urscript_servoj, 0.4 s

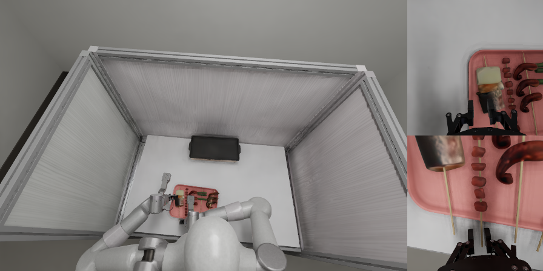R joints 52 3 -101 -105 137 -12 -76, 153 139 32, 3 22 -97, 10 -97 -22, 16. L joints 15 63 11 -134 -116 42 63, 291 240 105, 34 -13 -93, 0 -99 14, 21. Camera 77 45 1312, 48 2 -88, 8 -100 2
servoj([0.9020, 0.0456, -1.7699, -1.8243, 2.3937, -0.2046, -1.3313]) # right
rq_move(197) # right
servoj([0.2631, 1.0985, 0.1925, -2.3458, -2.0161, 0.7340, 1.0942]) # left
rq_move(178) # left

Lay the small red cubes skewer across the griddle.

servoj([0.8897, 0.0481, -1.7884, -1.8022, 2.3806, -0.1967, -1.3067]) # right
rq_move(200) # right
rq_move(182) # left
